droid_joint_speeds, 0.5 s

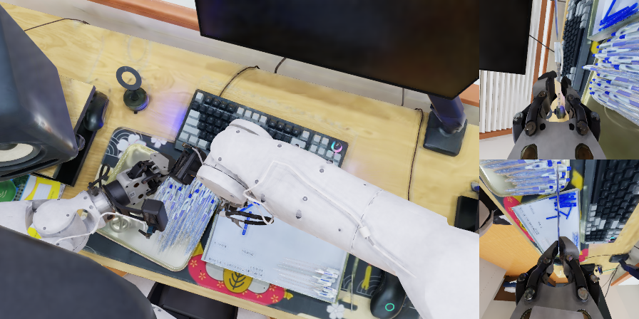R joints 29 -69 -30 -105 12 -2 68, 346 -71 164, 0 -2 -100, 98 -20 0, 1. L joints 69 -34 -22 -115 121 20 -18, 373 97 108, 78 -59 -23, -39 -17 -91, 8. Camera 205 -112 958, 25 8 -96, 31 -95 0

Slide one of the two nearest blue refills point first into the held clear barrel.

[-0.06, -0.24, 0.00, 0.20, 0.07, 0.02, -0.04, 1.00, 0.00, 0.00, 0.00, 0.00, 0.00, 0.00, 0.00, 1.00]
